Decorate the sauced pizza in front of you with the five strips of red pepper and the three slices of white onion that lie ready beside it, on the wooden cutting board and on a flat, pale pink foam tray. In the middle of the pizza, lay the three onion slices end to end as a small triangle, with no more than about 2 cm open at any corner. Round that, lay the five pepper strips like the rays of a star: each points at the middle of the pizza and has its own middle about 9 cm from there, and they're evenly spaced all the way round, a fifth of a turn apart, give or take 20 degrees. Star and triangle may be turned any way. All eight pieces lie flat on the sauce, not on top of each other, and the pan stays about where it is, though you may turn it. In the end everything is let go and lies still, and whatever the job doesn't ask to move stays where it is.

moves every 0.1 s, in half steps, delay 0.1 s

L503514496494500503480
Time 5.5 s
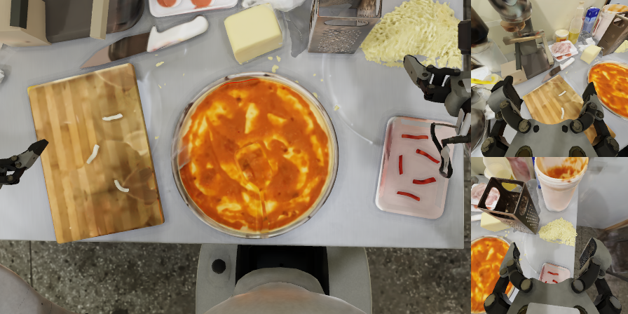C597 R563652293488556582599503512121e608664189 L394649265537527589592504461121e414668156

L503526490487500504480
L508544485477502509469e464468453
L509558481470504512479e451456441
L511568475466506516469
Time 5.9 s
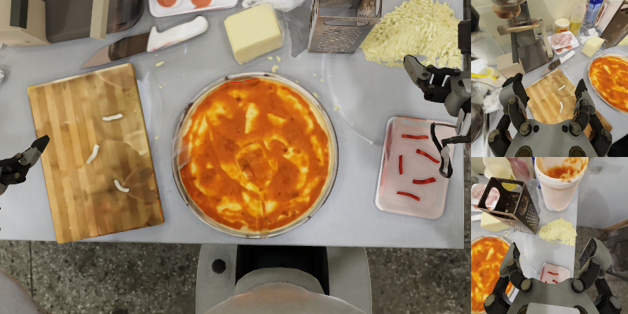C597 R563652293488556582599503512121e608664189 L394657262535541584591504460084e410665151

L511566477468504514479
L513562479468504514469e456454466
L513562479468504514479e448444465
L511566475468506516470
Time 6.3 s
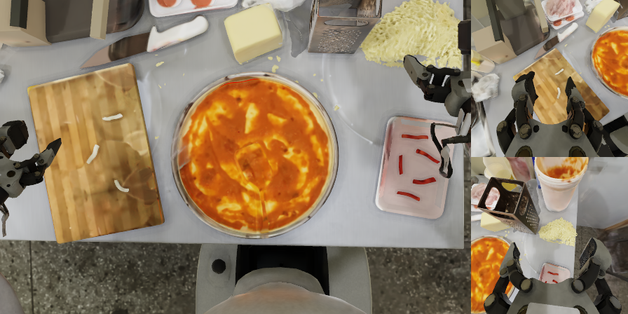C597 R563652293488556582599503512121e608664189 L395668258532560573591503458052e403658145

L511564475468504514479
L511562477468504514488e454450494
L513560478470504514500e446442497
L511560475470506514500
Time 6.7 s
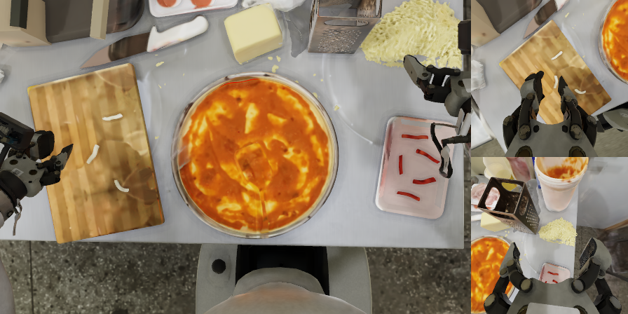C597 R563652293488556582599503512121e608664189 L397681253526578557590502456026e395649144

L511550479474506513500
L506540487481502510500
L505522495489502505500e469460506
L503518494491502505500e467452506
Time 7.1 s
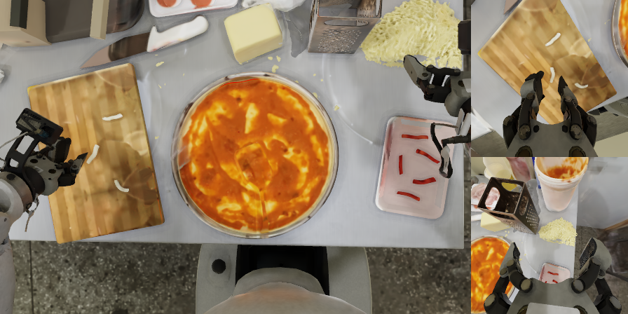C597 R563652293488556582599503512121e608664189 L399690249521588543588501453026e388642146

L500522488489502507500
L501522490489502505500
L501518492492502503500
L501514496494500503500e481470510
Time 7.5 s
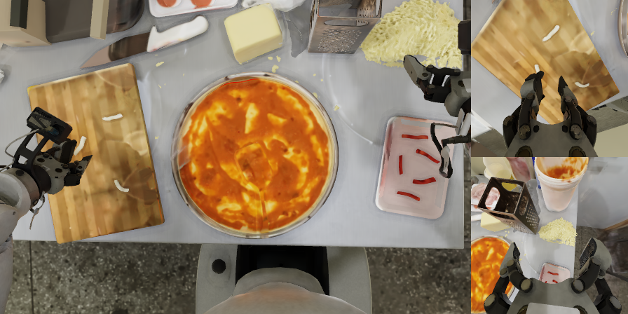C597 R563652293488556582599503512121e608664189 L399694247519591536588501452026e383636148

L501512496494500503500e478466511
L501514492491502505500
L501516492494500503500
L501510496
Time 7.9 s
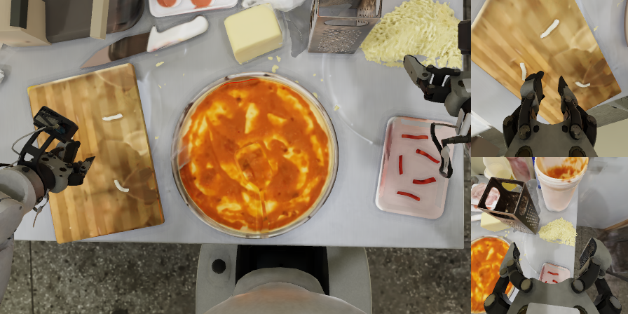C597 R563652293488556582599503512121e608664189 L399696246517593532588501452026e380632150

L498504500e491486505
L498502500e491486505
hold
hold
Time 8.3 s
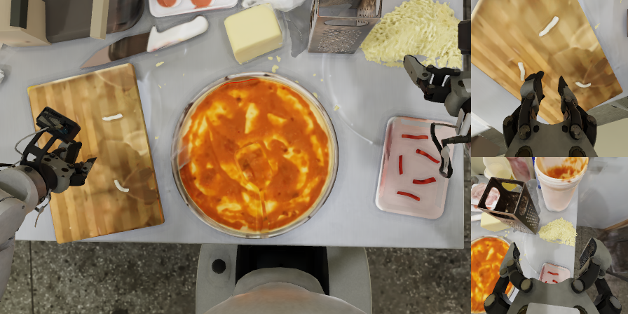C597 R563652293488556582599503512121e608664189 L399697246517593532588501452026e380630150

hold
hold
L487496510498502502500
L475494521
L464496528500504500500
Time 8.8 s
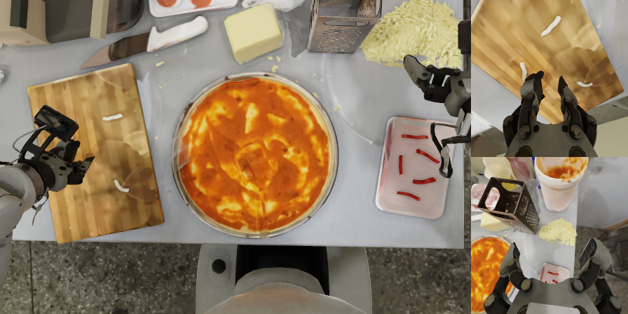C597 R563652293488556582599503512121e608664189 L396696248516594531587501451026e378629152

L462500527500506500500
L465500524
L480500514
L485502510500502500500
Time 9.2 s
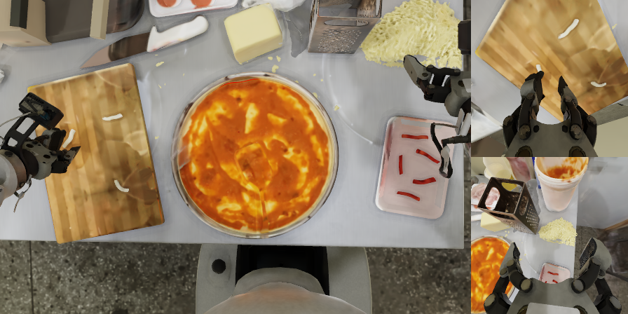C597 R563652293488556582599503512121e608664189 L390696253517594531586501449026e376626157

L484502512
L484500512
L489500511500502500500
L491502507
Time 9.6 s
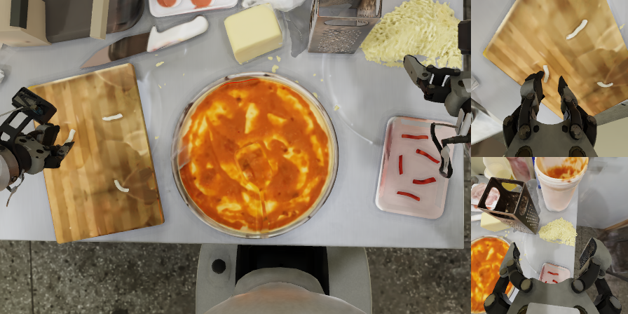C597 R563652293488556582599503512121e608664189 L387696255517594531586501448026e375624160

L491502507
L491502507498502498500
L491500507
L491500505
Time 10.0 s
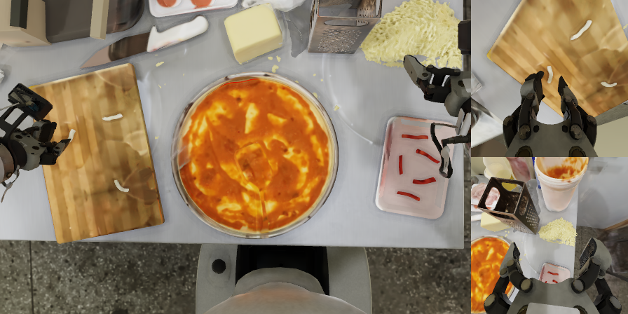C597 R563652293488556582599503512121e608664189 L385696257518594530585501448026e374623161

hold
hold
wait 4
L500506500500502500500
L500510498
